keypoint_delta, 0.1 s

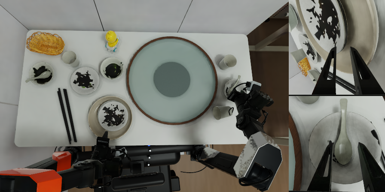R 492 784 166, 26 67 70, 94 0 -35, 32. L -135 795 -38, 10 69 72, -14 73 -67, 19. Camera 853, 5 98 17, 100 -5 0

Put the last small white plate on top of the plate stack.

R500500500504500499496500502 L477482523501505493501498501
